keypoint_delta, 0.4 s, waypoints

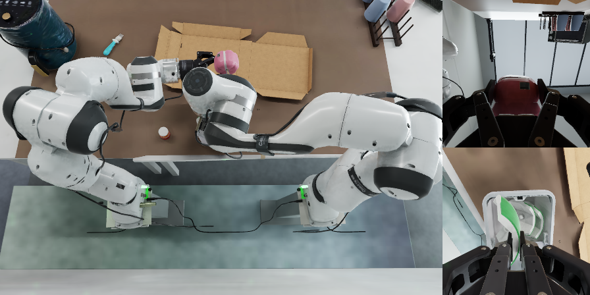R -33 907 365, 6 99 14, 39 -15 91, 11. L 9 919 568, 100 0 7, -7 0 100, 64. Camera 1131, 0 96 27, 100 0 0

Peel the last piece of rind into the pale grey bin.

R505519498504498509496501489 L500500500503500460497500540
